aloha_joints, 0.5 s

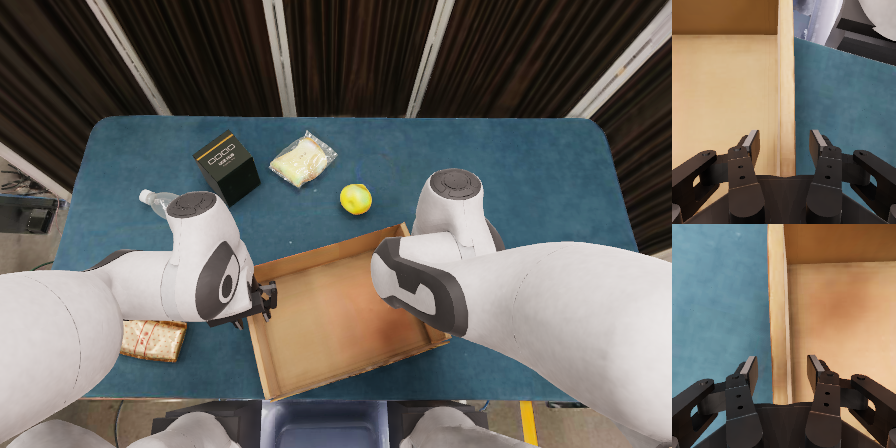R joints -17 -6 25 -161 1 144 125, 314 -218 86, -21 -5 -98, -28 96 1, 45. L joints -29 -7 12 -164 -15 137 115, 247 135 86, -36 -10 -93, -27 96 0, 45. Camera 141 -27 885, 36 -1 -93, -2 -100 1
[-0.508, -0.130, 0.211, -2.862, -0.264, 2.389, 2.001, 0.53, -0.294, -0.105, 0.432, -2.818, 0.022, 2.509, 2.176, 0.52]

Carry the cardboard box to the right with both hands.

[-0.515, -0.101, 0.214, -2.861, -0.284, 2.416, 2.019, 0.53, -0.301, -0.075, 0.435, -2.818, 0.001, 2.536, 2.193, 0.53]
